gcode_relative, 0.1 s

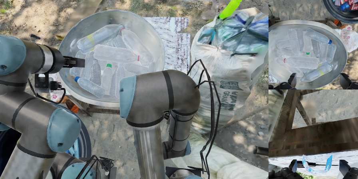R 395 -80 545, 79 -21 -58, 27 96 0, 88. L 377 266 934, 46 0 -89, 0 100 0, 88. Camera 71 -15 1498, 37 7 -93, 10 -99 -4

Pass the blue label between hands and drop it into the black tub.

T1 G91 G1 X-0.4 Y0.0 Z0.5
